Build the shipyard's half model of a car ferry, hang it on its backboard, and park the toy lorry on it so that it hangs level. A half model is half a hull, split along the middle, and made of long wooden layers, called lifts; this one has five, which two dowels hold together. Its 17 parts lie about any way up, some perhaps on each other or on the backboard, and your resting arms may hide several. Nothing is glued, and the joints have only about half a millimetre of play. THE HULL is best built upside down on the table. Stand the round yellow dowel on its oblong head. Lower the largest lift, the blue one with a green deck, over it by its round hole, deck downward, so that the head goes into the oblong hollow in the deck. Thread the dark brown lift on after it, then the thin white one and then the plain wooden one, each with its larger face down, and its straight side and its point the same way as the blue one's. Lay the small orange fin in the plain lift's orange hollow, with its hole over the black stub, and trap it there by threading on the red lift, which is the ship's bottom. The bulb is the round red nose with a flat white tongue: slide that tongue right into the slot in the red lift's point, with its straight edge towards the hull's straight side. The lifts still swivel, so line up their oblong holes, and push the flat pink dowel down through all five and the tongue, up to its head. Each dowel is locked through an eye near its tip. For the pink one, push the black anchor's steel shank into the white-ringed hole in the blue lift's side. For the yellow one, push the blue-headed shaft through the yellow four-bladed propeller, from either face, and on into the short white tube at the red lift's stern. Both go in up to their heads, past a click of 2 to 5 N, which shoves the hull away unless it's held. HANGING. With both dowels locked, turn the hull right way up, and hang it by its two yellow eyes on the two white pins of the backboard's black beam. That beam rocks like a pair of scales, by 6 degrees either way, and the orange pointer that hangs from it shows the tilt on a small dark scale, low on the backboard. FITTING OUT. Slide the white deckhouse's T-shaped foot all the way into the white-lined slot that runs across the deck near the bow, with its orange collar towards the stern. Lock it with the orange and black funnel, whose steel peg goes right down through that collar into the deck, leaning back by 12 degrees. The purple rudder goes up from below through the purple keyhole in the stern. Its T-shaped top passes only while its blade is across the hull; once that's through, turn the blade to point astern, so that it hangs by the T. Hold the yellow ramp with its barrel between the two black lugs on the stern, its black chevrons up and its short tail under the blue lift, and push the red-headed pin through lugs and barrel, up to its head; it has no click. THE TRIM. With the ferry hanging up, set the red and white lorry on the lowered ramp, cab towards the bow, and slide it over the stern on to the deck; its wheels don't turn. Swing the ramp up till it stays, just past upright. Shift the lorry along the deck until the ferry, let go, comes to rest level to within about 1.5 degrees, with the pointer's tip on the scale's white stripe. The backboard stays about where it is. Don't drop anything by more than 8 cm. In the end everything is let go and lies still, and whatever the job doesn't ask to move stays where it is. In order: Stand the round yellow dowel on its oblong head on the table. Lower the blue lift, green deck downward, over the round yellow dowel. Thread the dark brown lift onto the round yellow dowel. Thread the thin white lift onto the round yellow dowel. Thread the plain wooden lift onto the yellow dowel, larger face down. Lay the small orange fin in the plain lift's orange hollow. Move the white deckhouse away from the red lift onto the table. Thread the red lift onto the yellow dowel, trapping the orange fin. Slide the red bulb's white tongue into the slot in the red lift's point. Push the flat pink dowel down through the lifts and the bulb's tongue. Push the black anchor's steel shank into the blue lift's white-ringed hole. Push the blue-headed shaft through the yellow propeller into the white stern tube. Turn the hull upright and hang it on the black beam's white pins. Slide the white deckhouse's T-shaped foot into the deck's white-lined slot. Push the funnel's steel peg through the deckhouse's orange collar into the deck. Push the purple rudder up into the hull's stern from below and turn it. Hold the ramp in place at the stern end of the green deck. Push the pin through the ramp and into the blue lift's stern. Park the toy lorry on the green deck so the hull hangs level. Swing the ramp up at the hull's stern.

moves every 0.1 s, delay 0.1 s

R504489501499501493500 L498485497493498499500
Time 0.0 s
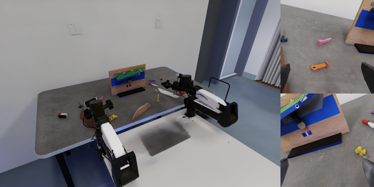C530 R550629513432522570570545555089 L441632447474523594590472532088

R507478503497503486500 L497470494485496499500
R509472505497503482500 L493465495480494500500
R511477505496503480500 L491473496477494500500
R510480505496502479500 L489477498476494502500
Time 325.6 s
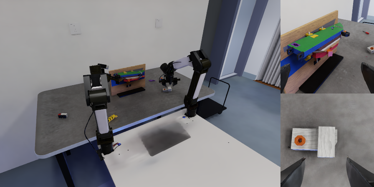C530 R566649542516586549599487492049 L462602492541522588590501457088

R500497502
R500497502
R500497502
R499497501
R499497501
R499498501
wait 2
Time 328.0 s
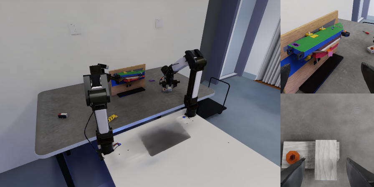C530 R567657549515586550599488490049 L462602492541522588590501457088

R500503499499500499460
R501502499499500499467
R501502499499500499475
R501502499499500499475
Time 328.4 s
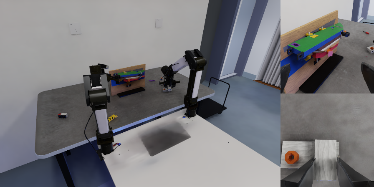C530 R567657549516586549599488490026 L462602492541522588590501457088

R501502498499500499475
R501502498
R501502498
R501502498
R501502498
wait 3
R498489498500499500490
R495478497
R479465501501494503490
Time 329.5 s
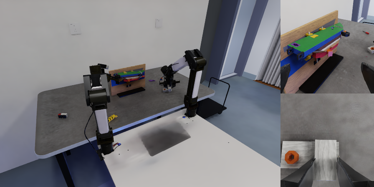C530 R568655547517587547599485492026 L462602492541522588590501457088

R463456508503490507490
R455456507502486508490
R454458503501485508490
R455458499501485508490
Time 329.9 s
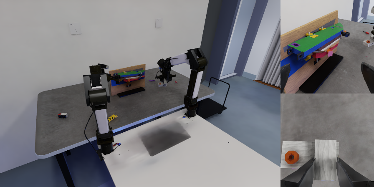C530 R553640549503587549600493506026 L462602492541522588590501457088

R456457496501485508490
R457456492501485508490
R458456489501485508490
R460456486500484508490
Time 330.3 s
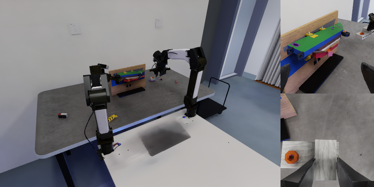C530 R537625547486587548597502525026 L462602492541522588590501457088

R461456484500484508490
R463466486501485507490
R468477489501488506490
R474483493501490505490
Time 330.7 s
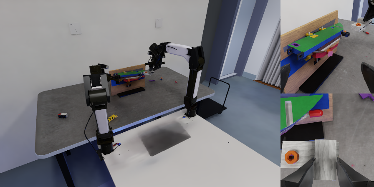C530 R524614541472586543591509541026 L462602492541522588590501457088

R478484496501492505490
R484487499502495504490
R487494501502497504490
R488498503502497504490
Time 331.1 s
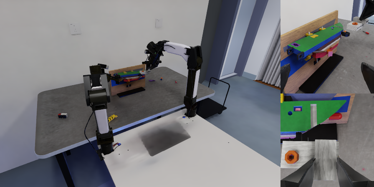C530 R519612540468586540588511547026 L462602492541522588590501457088

R487498505502497504490
R487498505503497504490
R488497505503497504490
R488496505503498504490
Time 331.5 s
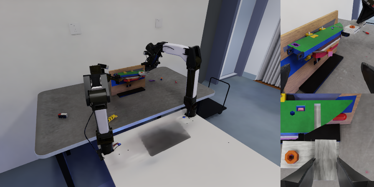C530 R516614540466586539587512549026 L462602492541522588590501457088

R488496505502498504490
R489496504502498504490
R491493503503498504490
R493491503503499504490
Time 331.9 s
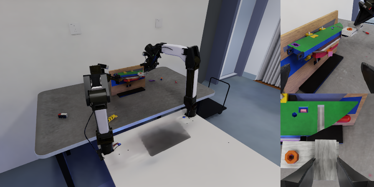C530 R514616541466585539586512549026 L462602492541522588590501457088

R494491502503499504490
R494491502502499504490
R494491502502499504490
R496493502502499503490
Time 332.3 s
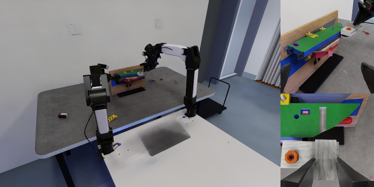C530 R514615541464585539586513550026 L462602492541522588590501457088

R498495501
R499497501
hold
hold
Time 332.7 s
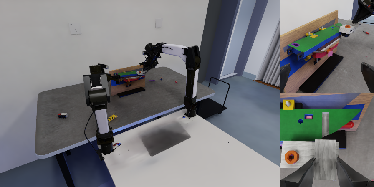C530 R513614542462583540585514551026 L462602492541522588590501457088

hold
R499499503
R498498505501500500490
R497500505
R498502505
R498503504
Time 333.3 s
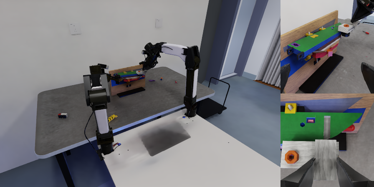C530 R512613543462583541585514551026 L462602492541522588590501457088

R499503502
R499503501
R499504501
R499505502
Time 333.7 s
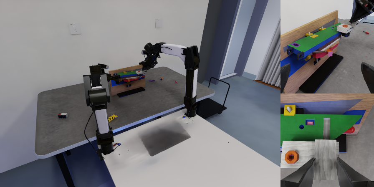C530 R512614543462583541585514551026 L462602492541522588590501457088

R499504502
R499504503
R499503503
R499502503
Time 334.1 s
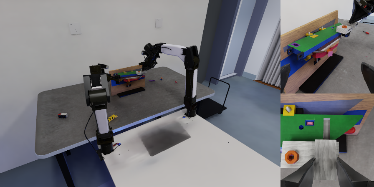C530 R511614544462583541585514551026 L462602492541522588590501457088

R499501503
R498501503
R498501502
R499501500
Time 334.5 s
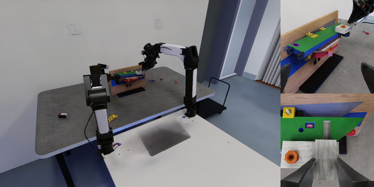C530 R510614545462583541585514551026 L462602492541522588590501457088

R499501499
R498501499
R498501499
R497501500
R497500501
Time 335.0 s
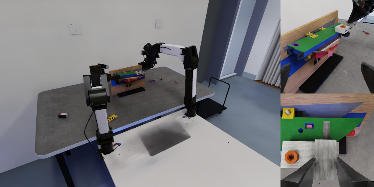C530 R510614545462583541585513551026 L462602492541522588590501457088

R497500501
R496500502
R496500503
R496500504
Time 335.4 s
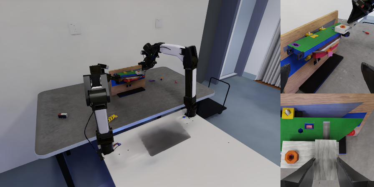C530 R510614545463584541585513551026 L462602492541522588590501457088

R495500505
R495500506
R495500506
R496500505
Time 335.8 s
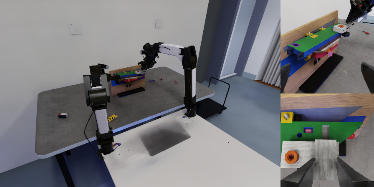C530 R509614547463583541585513551026 L462602492541522588590501457088

R497500503
R498500501
hold
hold
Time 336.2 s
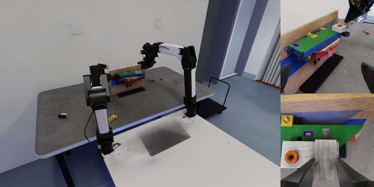C530 R509614548463583541585513551026 L462602492541522588590501457088

R499500500500500500514
R499500500500500500513
R499500500500500500510
R500502500
R500502500
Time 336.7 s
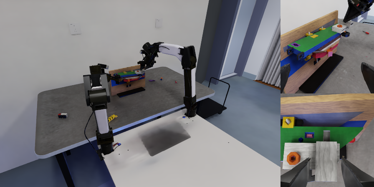C530 R509614548462583542585513551037 L462602492541522588590501457088

hold
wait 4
R505492495
R509482490
R513473485500504505463
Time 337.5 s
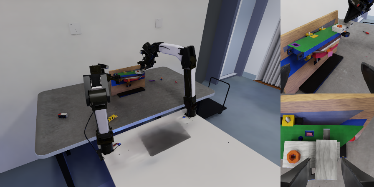C530 R510612546463583541585513551037 L462602492541522588590501457088

R515469482501508510463
R514474483501512514478
R511479486500514516500
R510483490500514518500
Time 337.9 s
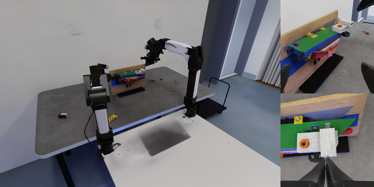C530 R515602539456577546587526541000 L462602492541522588590501457088

R510484490501514518500
R510484490500514519500
R510484490500513519500
R510486491500513520500
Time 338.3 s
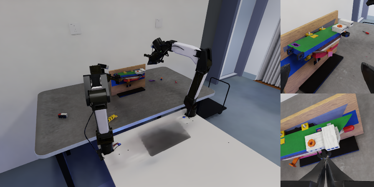C530 R519597534448566553585546527000 L462602492541522588590501457088

R509488491499512520500
R505492496499512520500
R501496500499512520500
R496501505499512520500
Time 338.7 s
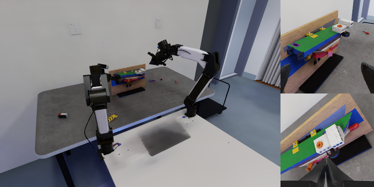C530 R521596531441555560575565514000 L462602492541522588590501457088

R492502509499512521500
R489505513499511521500
R487507515500511522500
R485512516500511522500
